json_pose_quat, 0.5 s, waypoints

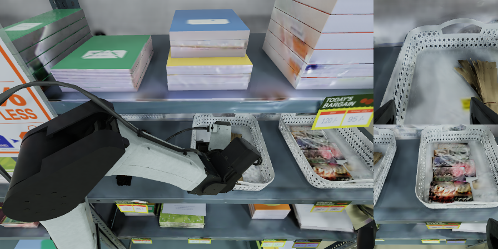R 105 -355 229, 84 3 -54, 1 -100 -4, 98. L 302 5 123, 93 1 -36, -1 -100 -5, 65. Camera -87 74 557, 74 2 -67, 1 -100 -2
{"right": {"position": [0.105, -0.355, 0.229], "rotation": [0.018, -0.877, 0.006, -0.480], "gripper": 0.098}, "left": {"position": [0.302, 0.005, 0.123], "rotation": [0.018, -0.824, 0.020, -0.567], "gripper": 0.065}}

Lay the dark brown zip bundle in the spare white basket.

{"left": {"position": [0.289, 0.165, 0.118], "rotation": [0.028, -0.843, -0.022, -0.537], "gripper": 0.071}}
